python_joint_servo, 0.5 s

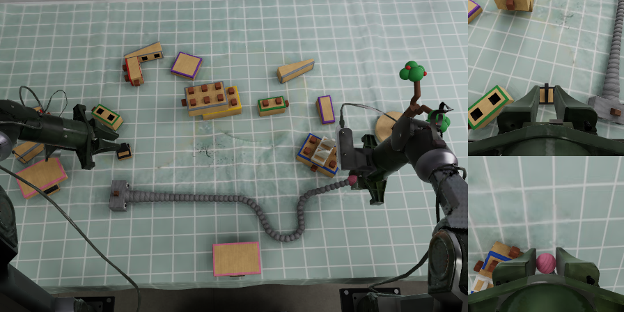R joints -6 93 -52 13 56 -101, 267 -283 54, 0 17 -98, -100 4 1, 24. L joints 14 109 -68 -47 65 -65, 367 244 71, 16 -63 -76, -97 -24 0, 20. Camera 3 -12 856, 38 -1 -93, -3 -100 0
right.servo_j([-0.096, 1.622, -0.911, 0.226, 0.983, -1.771])
right.gripper.move(0.024)
left.servo_j([0.242, 1.899, -1.186, -0.819, 1.127, -1.126])
left.gripper.move(0.020)

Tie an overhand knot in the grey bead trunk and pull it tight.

right.servo_j([-0.094, 1.609, -0.924, 0.220, 0.995, -1.762])
right.gripper.move(0.000)
left.gripper.move(0.019)
